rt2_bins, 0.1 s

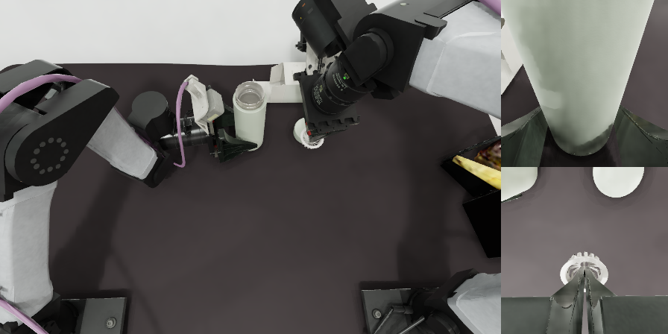R 294 -124 129, 30 10 -95, 17 -98 -5, 1. L 354 -14 36, 18 -98 -2, -98 -18 2, 60. Camera 54 0 549, 39 -3 -92, -3 -100 2

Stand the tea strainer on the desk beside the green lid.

0 129 129 121 128 127 124 255 128 128 128 128 128 128 199
